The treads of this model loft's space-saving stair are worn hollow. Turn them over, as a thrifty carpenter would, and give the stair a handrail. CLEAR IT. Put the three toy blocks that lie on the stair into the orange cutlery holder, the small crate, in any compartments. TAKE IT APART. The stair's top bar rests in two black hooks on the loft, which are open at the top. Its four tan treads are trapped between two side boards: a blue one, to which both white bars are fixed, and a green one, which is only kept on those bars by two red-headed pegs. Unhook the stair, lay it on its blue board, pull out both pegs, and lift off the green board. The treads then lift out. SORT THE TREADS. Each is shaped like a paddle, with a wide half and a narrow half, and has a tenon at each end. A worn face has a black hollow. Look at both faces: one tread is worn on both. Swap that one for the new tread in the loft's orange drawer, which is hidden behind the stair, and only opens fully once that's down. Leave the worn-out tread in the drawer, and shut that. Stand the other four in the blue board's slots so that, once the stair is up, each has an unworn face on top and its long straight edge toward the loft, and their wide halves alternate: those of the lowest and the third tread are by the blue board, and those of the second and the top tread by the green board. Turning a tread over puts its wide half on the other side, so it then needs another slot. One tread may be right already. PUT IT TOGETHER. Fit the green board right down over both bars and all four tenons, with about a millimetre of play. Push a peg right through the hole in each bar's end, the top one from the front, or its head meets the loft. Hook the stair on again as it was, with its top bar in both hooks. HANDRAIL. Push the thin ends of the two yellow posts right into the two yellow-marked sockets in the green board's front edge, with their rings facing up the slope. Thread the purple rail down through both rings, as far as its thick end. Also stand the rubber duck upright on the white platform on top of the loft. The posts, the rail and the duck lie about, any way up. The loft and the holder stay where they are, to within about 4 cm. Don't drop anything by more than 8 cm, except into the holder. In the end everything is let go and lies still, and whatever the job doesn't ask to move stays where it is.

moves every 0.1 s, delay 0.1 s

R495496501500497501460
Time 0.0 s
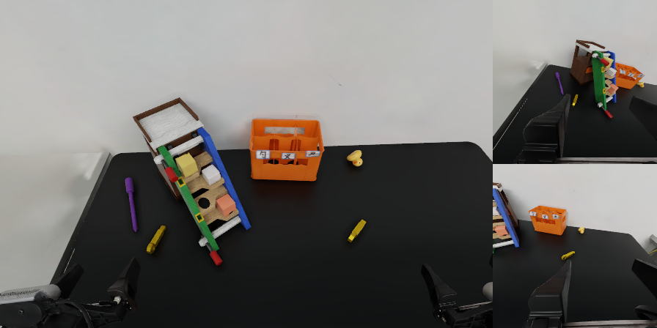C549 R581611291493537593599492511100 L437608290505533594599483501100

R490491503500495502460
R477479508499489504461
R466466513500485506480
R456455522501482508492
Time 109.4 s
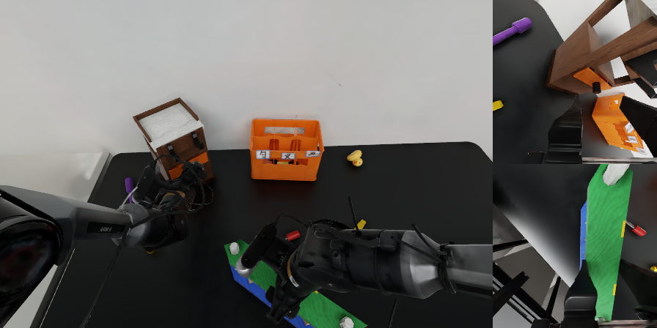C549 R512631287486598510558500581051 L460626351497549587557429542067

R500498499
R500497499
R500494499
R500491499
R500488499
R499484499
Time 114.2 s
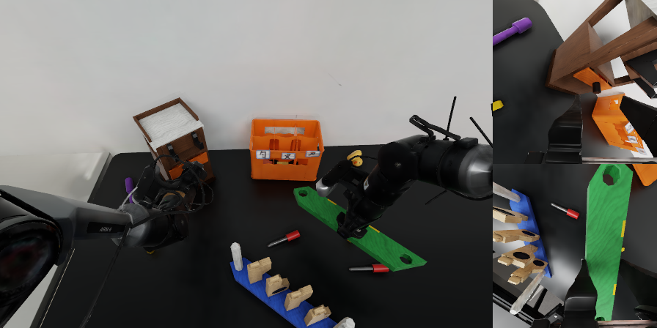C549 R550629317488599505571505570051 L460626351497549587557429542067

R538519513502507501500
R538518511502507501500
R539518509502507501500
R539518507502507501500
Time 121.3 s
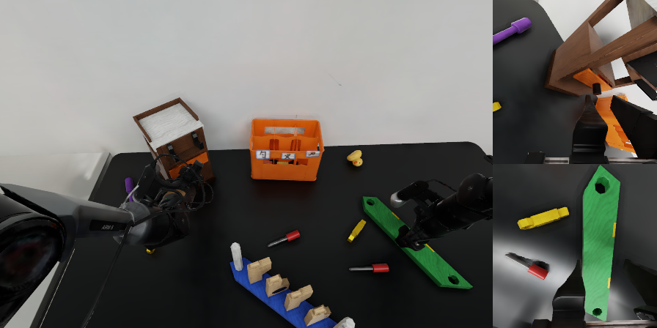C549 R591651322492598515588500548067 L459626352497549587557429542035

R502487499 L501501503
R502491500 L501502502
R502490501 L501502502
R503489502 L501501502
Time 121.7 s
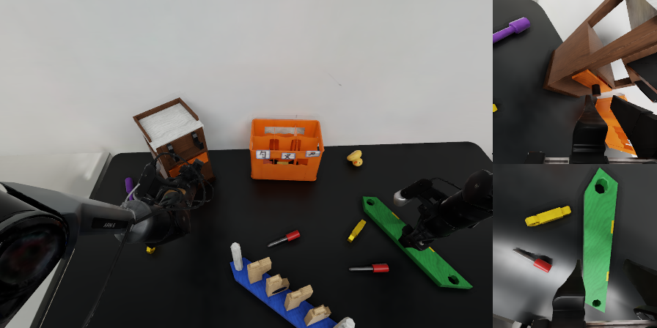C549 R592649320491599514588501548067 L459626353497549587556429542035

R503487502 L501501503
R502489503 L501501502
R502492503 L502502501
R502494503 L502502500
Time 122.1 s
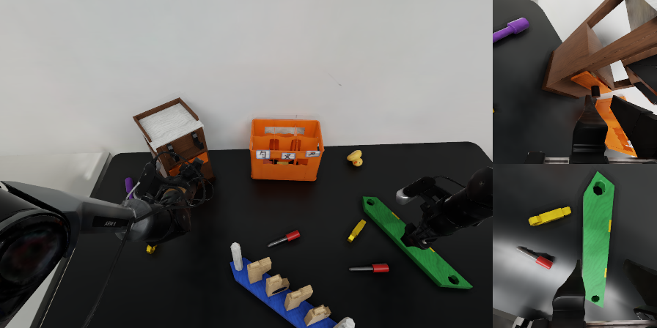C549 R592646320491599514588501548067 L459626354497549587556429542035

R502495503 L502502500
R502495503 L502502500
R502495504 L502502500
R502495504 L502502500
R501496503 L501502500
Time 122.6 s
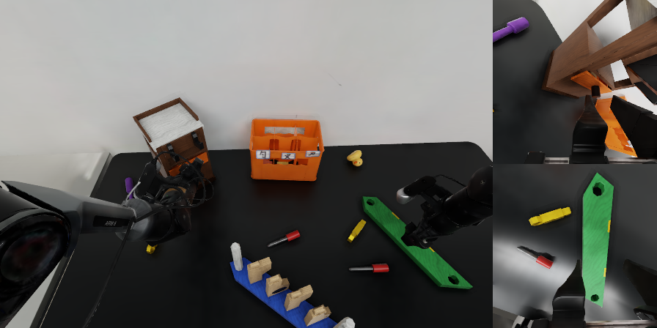C549 R592646320491599514588501548067 L460626354497549587556429542035

R501497502
R501498502
R501498502
R501498502
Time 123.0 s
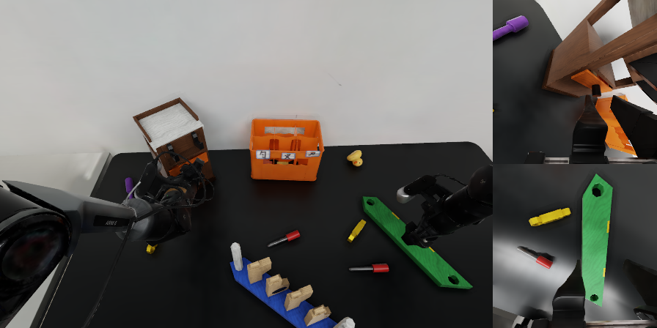C549 R592646320491599514588501548067 L460627354497549587557429542035

R501498502
R501498502
R501498501
hold
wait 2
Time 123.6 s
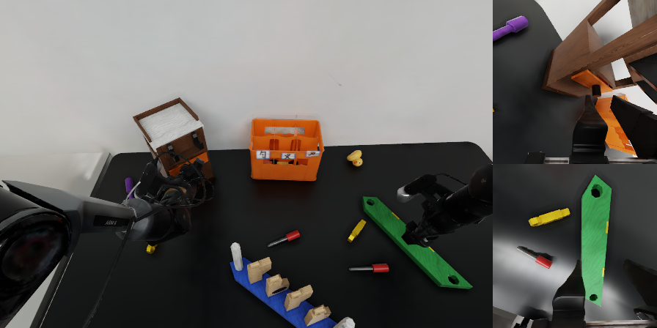C549 R592645321491599514588501548067 L460627354497549587557429542035

L500501502
L500502504
L500504508
L500505510
L500504509
L500504508
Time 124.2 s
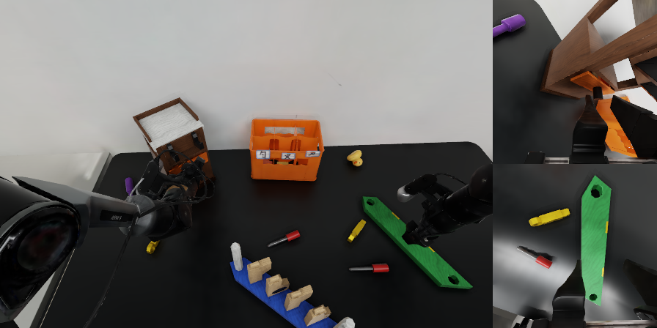C549 R592645321491599515588501548067 L460628356497549587557430542035

L500504507
L500504508
L500503506
L500502504
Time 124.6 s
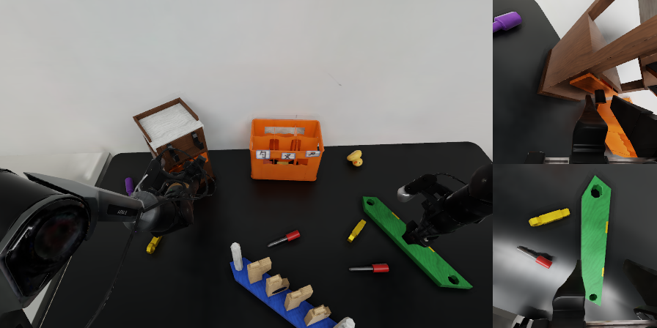C549 R592645321491599515588500548067 L460630359497550587558430542035

L500502504
L499501503
hold
hold
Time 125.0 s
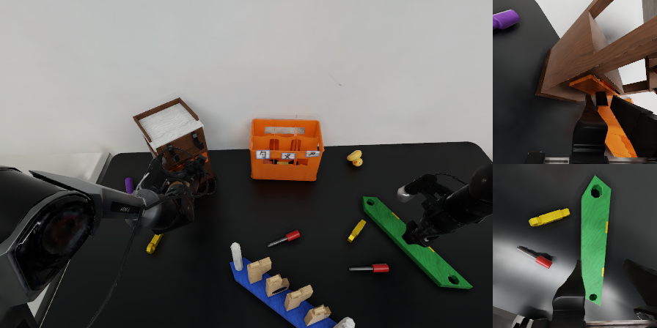C549 R592645321491599515588500548067 L460630360497550587558430542035

hold
hold
L501500500500500499495
L500500500500500499495
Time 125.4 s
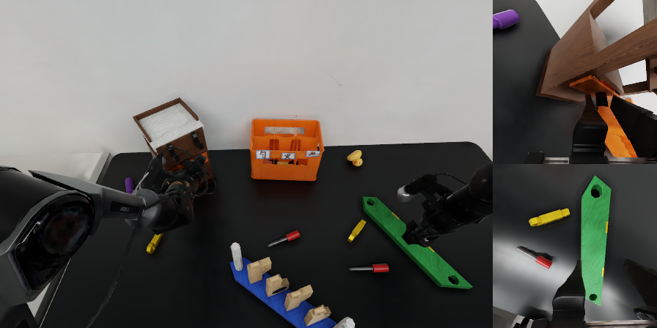C549 R592645321491599515588500548067 L459630360497550587558430542034

L500500500500500500490
L500500500500500500490
L500500500500500500490
L500500500500500500490
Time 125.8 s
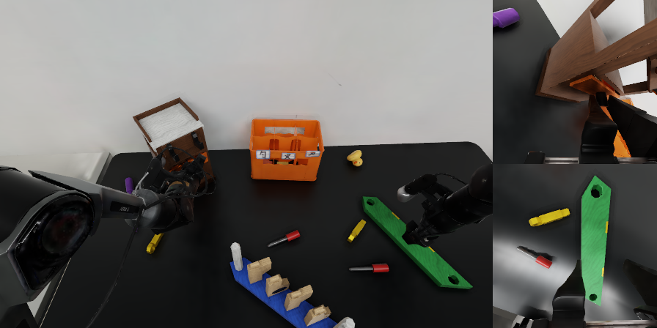C549 R592645321491599515588500548067 L460630360498550587557429542021

L500500500500500500490
L500500499500500500492
L500500499500500500495
L500500499500500500495
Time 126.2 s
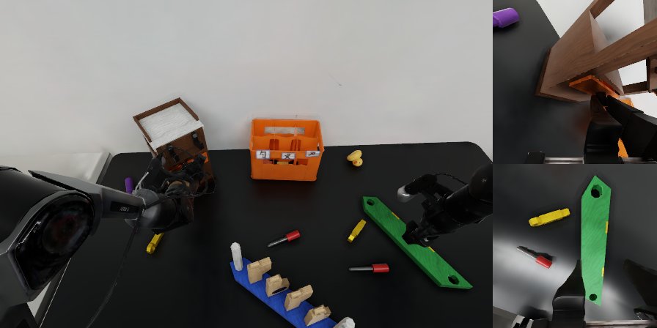C549 R592645321491599515588500548067 L460630360498550587557429542016

L502500497500500500505
L504500494
L509500487
L513501480
L518501473
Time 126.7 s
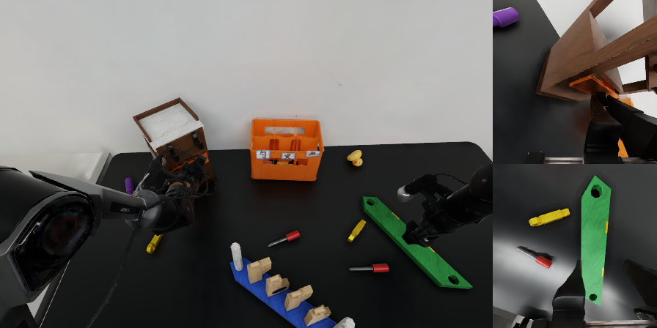C549 R592645321491599515588500548067 L461630359498549587557429542016

L520501470
L521500469
L520501469499500500500
L519501471
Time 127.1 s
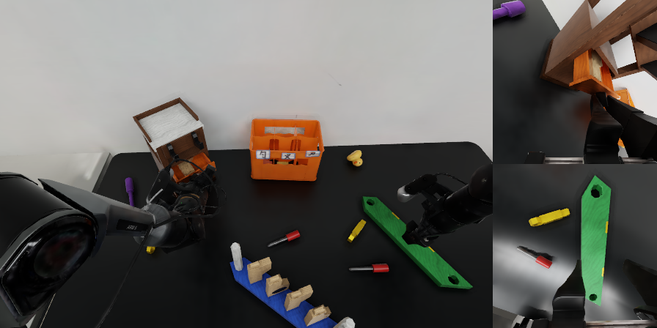C549 R592645321491599515588500548067 L467630351498549587557429542016

L516501474
L513500478
L511501481
L509500484
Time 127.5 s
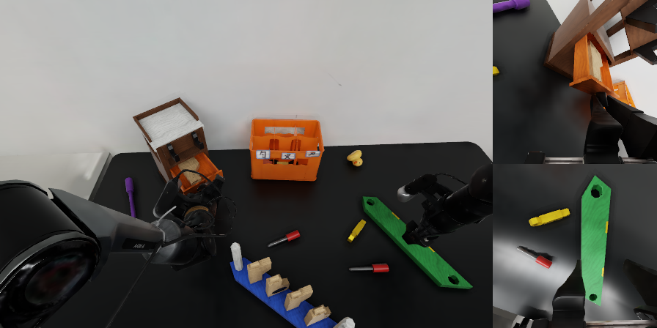C549 R592645321491599515588500548067 L472630344497549587557429542016

L508500486
L506500488
L505500488
L505500488
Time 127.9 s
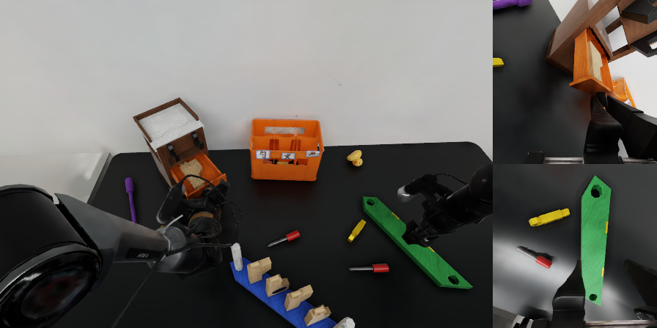C549 R592645321491599515588500548067 L474630341497549587557429542016

L505500489
L504500490
L503500491
L502500492
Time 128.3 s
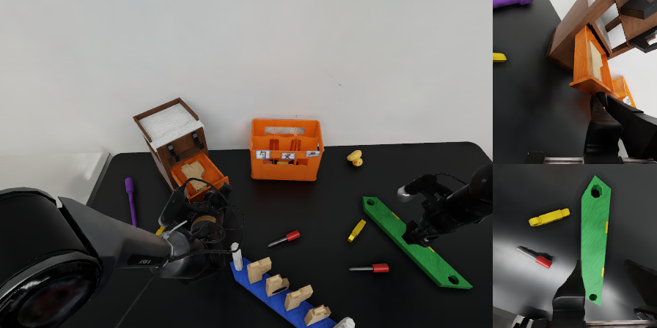C549 R592645321491599515588500548067 L475630339497549587557429542016

L501500494
L501500495
L500500495
L500500495
L500500495
L500500495
L500500495
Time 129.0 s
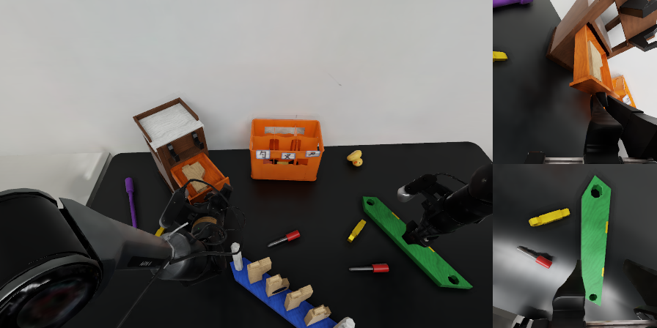C549 R592645321491599515588500548067 L476630339497549587557429542016

L500500496
L499500497
hold
hold
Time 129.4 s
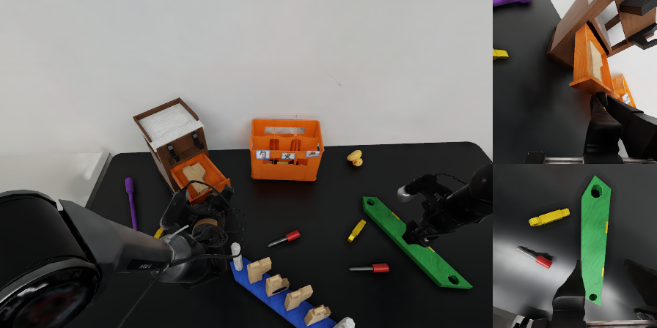C549 R592645321491599515588500548067 L476630338498550587557429542016

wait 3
L499500500500500500518
L499500500500500500518
L499500501500500500512
hold
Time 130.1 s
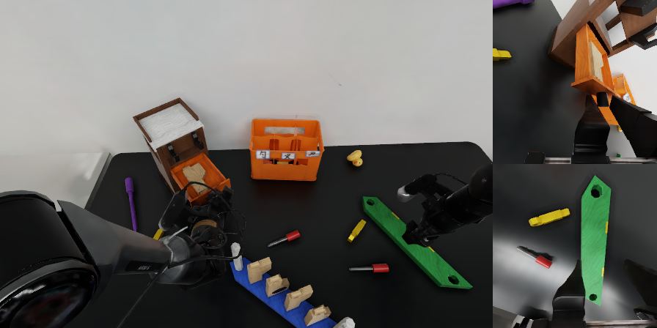C549 R592645321491599515588500548067 L476631337498550587557430542033

L500499502
L500499502
hold
L500495498
L500492495
L504483489499501499500
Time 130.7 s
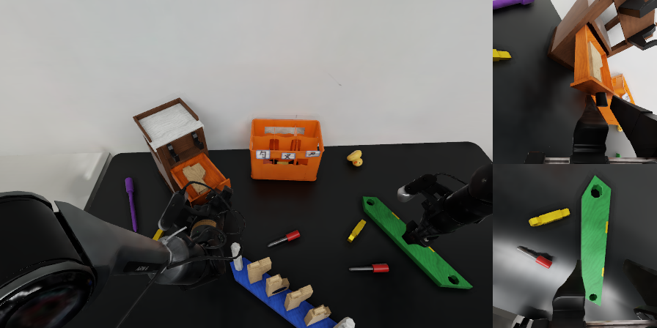C549 R592645321491599515588500548067 L476629337498550587557429542034

L507477485497502498500
L518472485495507495500
L527470487493512493500
L537474492493516491500
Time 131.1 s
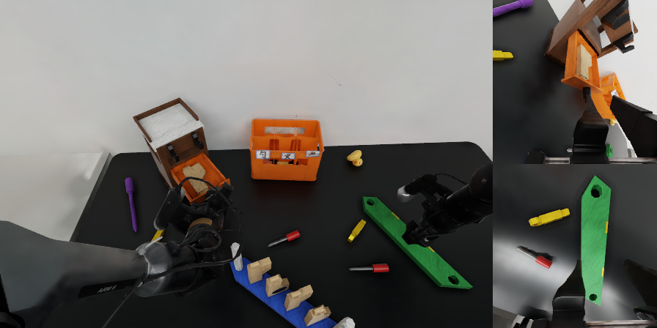C549 R592645321491599515588500548067 L478621332503552586556428542034

L544475497495518489500
L537482500497515491500
L539486501497516492500
L542488502497517491500
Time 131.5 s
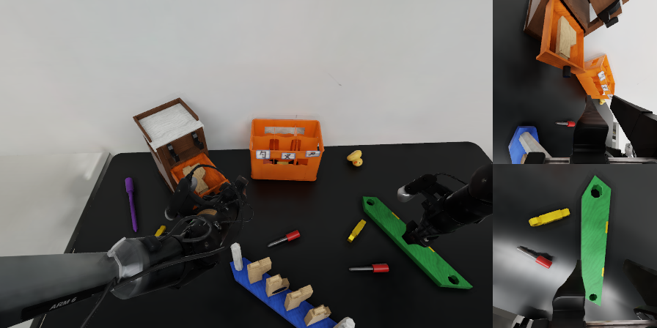C549 R592645321491599515588500548067 L490615330523556580556425537034

L538489503498514492500
L539492499496516494500
L541497496493518496500
L541502492489520499500
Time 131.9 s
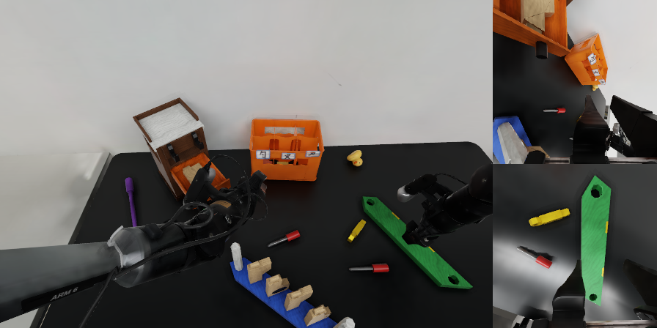C549 R592645321491599515588500548067 L502612329540556572555422530034

L538506490487521502500
L530508488487521505500
L525509486487521506500
L516510486487519510500
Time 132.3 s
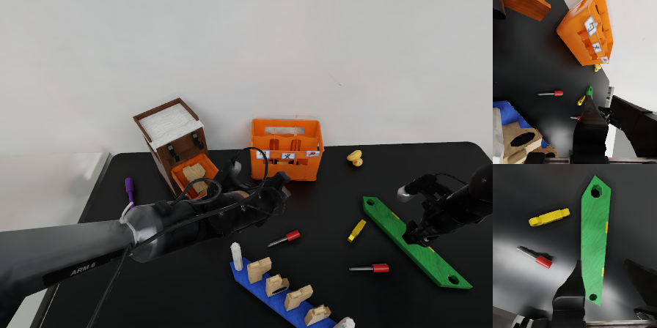C549 R592645321491599515588500548067 L513614325554565553562426528034

L508512488487517512500
L492515493487511517500
L482516498489507520500
L470515505491501523500
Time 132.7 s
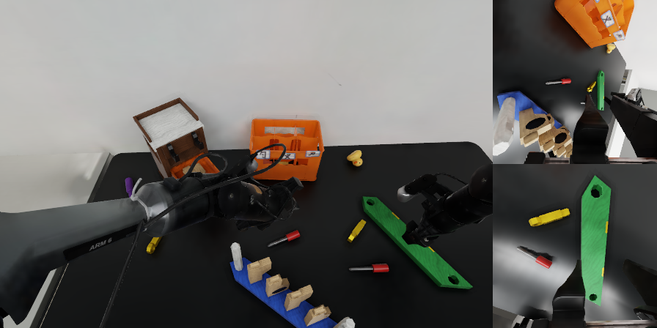C549 R592645321491599515588500548067 L515617320552579533576439524034

L463513511494498524500
L457509517496494524500
L454506521498491524500
L467503517499493517500
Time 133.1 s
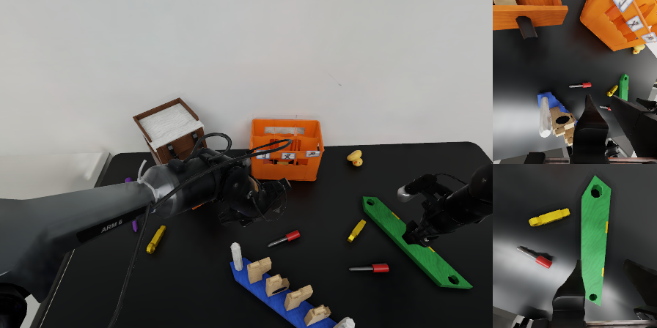C549 R592645321491599515588500548067 L504621322531591527588462528034

L467500518502491516500
L465497520503490517500
L471497518503491514500
L467494521504490515500
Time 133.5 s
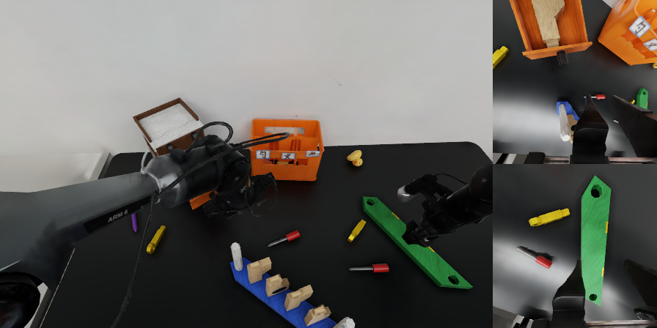C549 R592645321491599515588500548067 L494620326511595530591478535034

L464492523505488516500
L469493520505489513500
L466494521506488513500
L465496520506488512500
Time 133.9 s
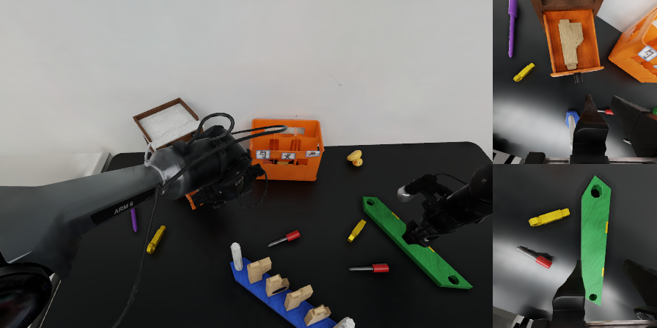C549 R592645321491599515588500548067 L485618331495594535590489543034

L466497520506488512500
L469500519505489510500
L475502516504491508500
L479503514504492506500
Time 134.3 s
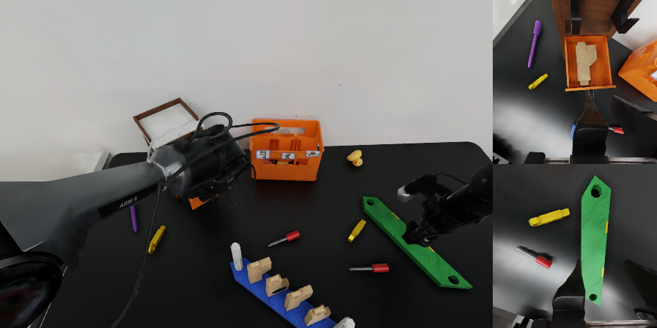C549 R592645321491599515588500548067 L476618336482590539586496551034

L482502512503494505500
L484502510503494505500
L485503509502495505500
L488502507501496504500
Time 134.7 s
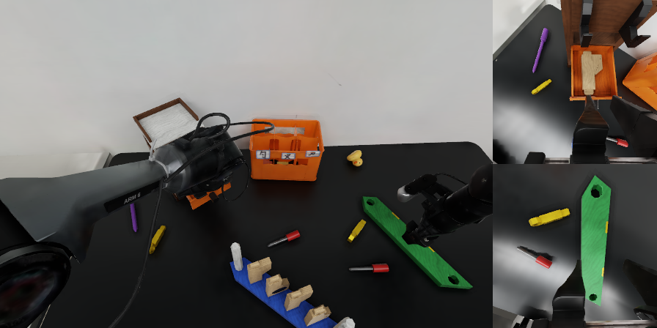C549 R592645321491599515588500548067 L472619339476588541584497555034

L489504506501496504500
L489504507501496503500
L489505507501496503500
L490504506501497503500
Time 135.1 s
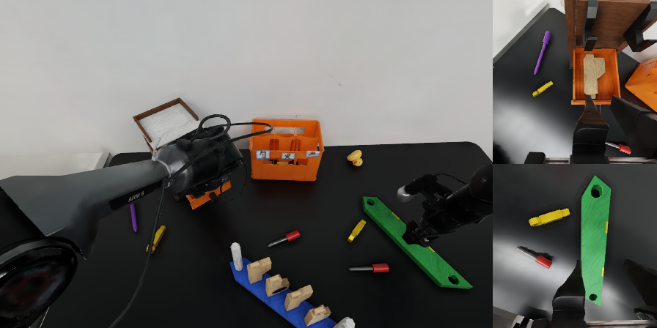C549 R592645321491599515588500548067 L471620340474587541583498556034

L492503505501498502500
L494502504
L495502504
L495501504
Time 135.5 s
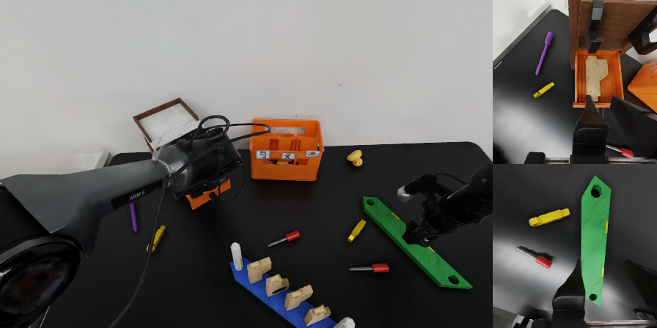C549 R592645321491599515588500548067 L470620340473587541582499557034

L495501504
L495501504
L495501504
L496501504
L497501503
L498501502
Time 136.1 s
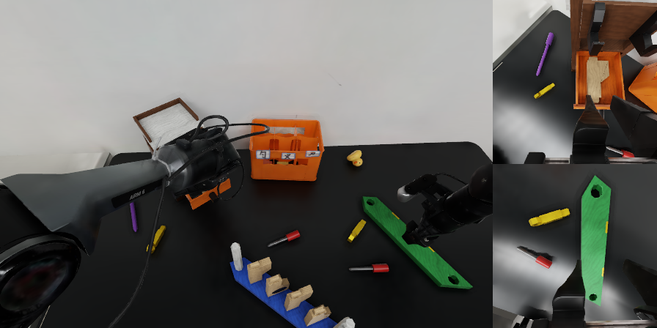C549 R592645321491599515588500548067 L469621341472587541582500558034

L499500502
L499500502
L499500502
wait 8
L500500502500499500512
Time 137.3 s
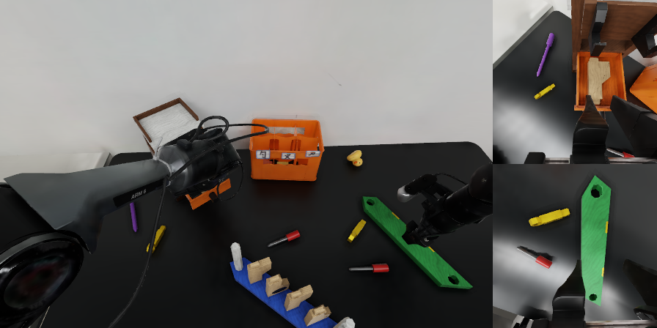C549 R592645321491599515588500548067 L468621341471587541581500558034

L500502502500499500512
L499504503500499500507
L498505504
L498505504
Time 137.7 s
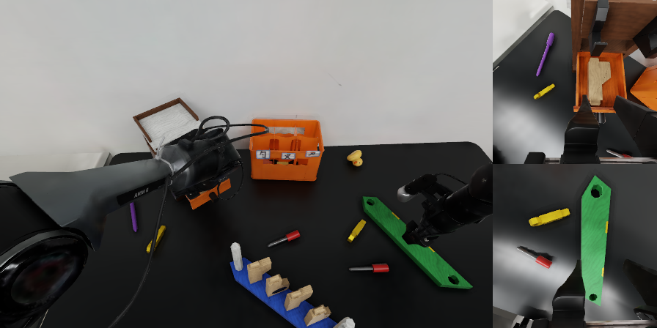C549 R592645321491599515588500548067 L468622342470587540581500559046

L498504504
L500502503
hold
hold
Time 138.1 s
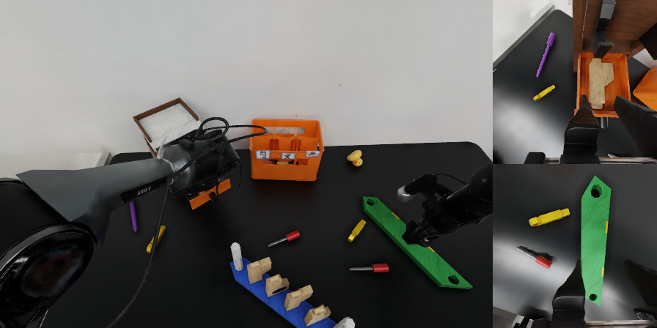C549 R592645321491599515588500548067 L467623342470587540581501559046

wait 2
L500501501
L499502502
L498506503
L497508503
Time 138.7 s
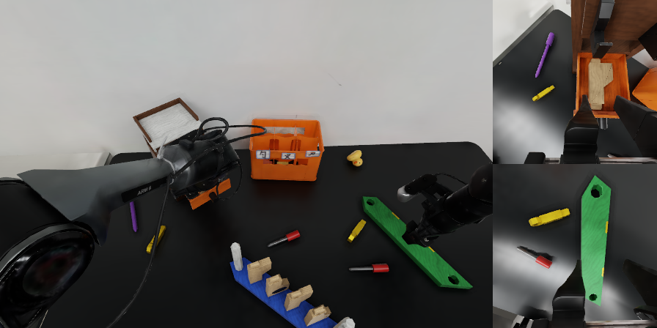C549 R592645321491599515588500548067 L467624343470587540581500559046

L497508503
L497508502
L496509502
L497508501
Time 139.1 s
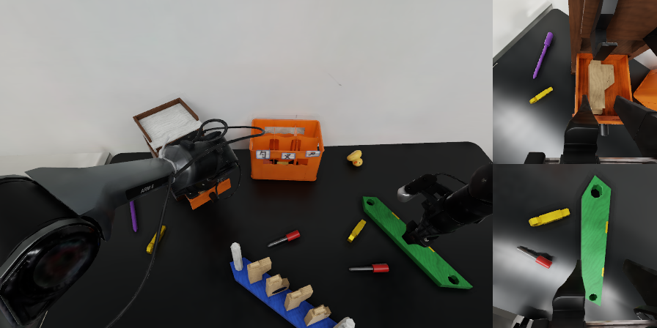C549 R592645321491599515588500548067 L467626345471586541581500559046

L497508500
L497507499
L497505498
L497504497
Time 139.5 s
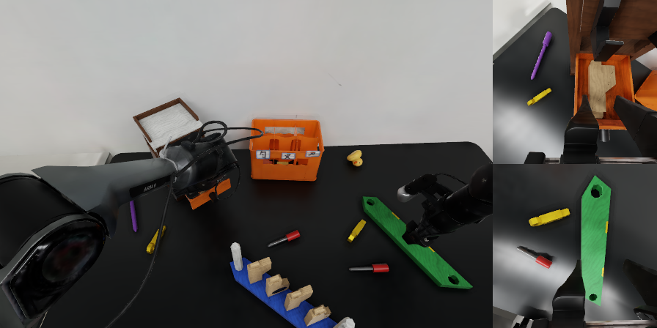C549 R592645321491599515588500548067 L466627346471586541581499559046

L498503497
L498503497
L498503497
L498503497
L498503497
L498503497
L498502497
L499502498
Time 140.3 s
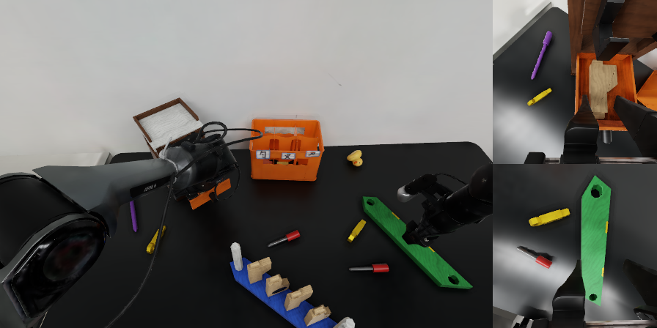C549 R592645321491599515588500548067 L466628345470586541581500559046

hold
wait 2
R500500500500500500492 L499500499500499500492
R500500500500500500492 L499500499500499500492
R500500500500500500485 L500500500500500500485
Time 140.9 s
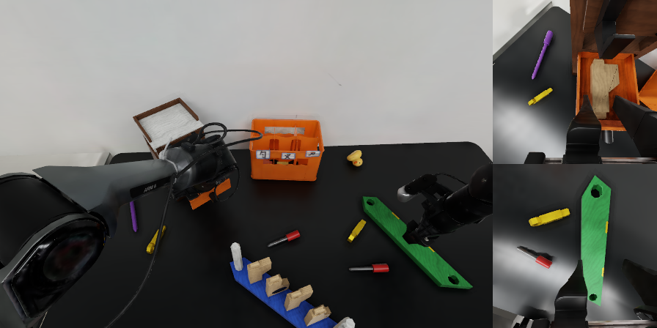C549 R592645321491599515588500548062 L466628345470587540581500559041

R500500500500500500485 L500500500500500500485
R500500500500500500485 L500500500500500500485
R500500500500500500485 L500500500500500500485
R500500500500500500485 L500500500500500500485
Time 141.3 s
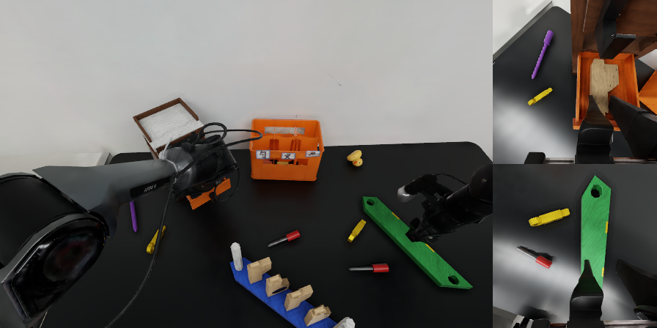C549 R592645321491599515588500548040 L466628345470587540580500559027

R500500500500500500491 L500500500500500500492
L500500500500500500492
L500500500500500500492
hold
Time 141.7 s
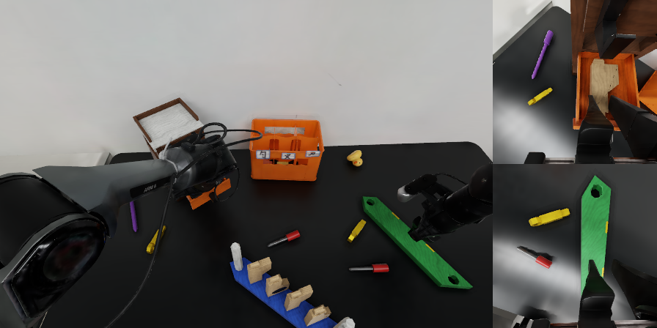C549 R592645321491599515588500548028 L466628345470587540580500559027

hold
R494497505500500501500 L500497500498500499490
R488494508501499503500 L500494500496500497490
R477489515502499506500 L500489499494500495490
R468485518502499508500 L502485498492500494490
R465484519503499509500 L502483497492500494490
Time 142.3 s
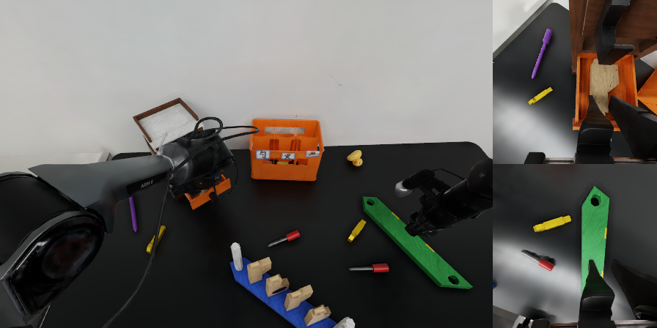C549 R589643324489598516587502548028 L465627345473589537581500559027

R463483518503499510500 L503481496493501495490
R461482517503498511500 L504479496495501495490
R459480518502498511500 L505478496497501496490
R470485512502498508500 L504482497498501497490
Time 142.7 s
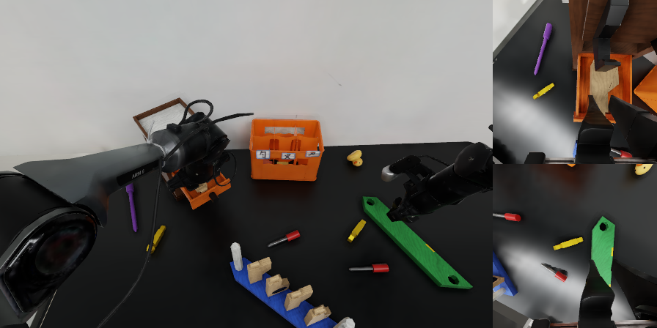C549 R579638330479596519586509549028 L466624344477593530581501559027

R469484510502498508500 L505485497500504497490
R466483509501498510500 L506485497500507497490
R460479512502497511500 L507485497500509497490
R469484509502497509500 L505489497500507498490
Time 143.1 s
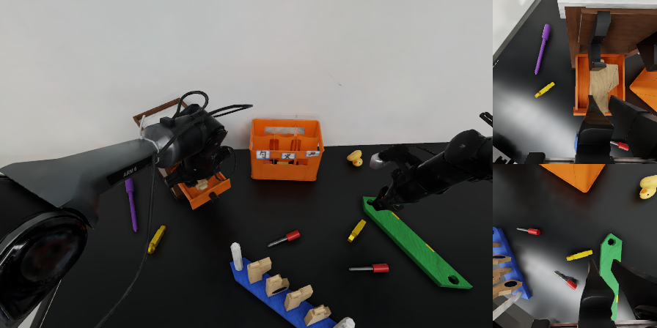C549 R569632334470593520584516551028 L467620344480593530583500555027

R468483507502497509500 L507491497501509497490
R465481507501496510500 L509492497501512496490
R459476508502496511500 L511491497502516495490
R468482505501496508500 L509492499502512496490
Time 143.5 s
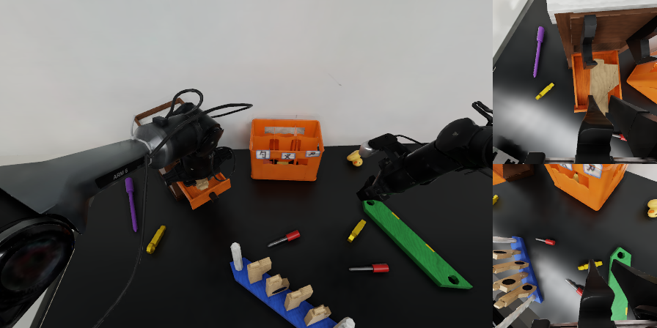C549 R560627337461590521581522554028 L468619343485594531588499547027

R468482503501496509500 L510491499502512496490
R465479502501496510500 L510491499503513496490
R460475503502495511500 L512490498503516496490
R468481502501496509500 L510491499503512497490
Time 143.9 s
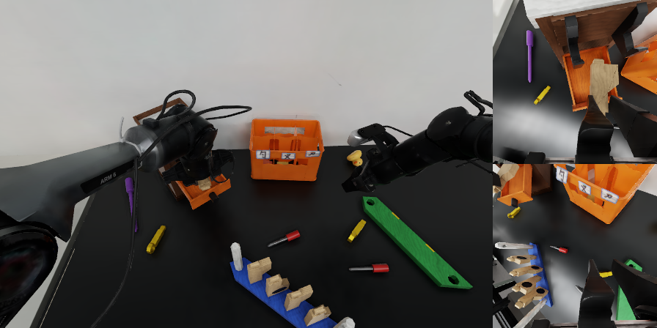C549 R550621339453586521577529557028 L470618342492594533594496534027

R468479501501495509500 L510490499504512497490
R466477499501494510500 L510489499505513497490
R461473499502494511500 L511487499506515496490
R469480498501495509500 L509489500504511496490
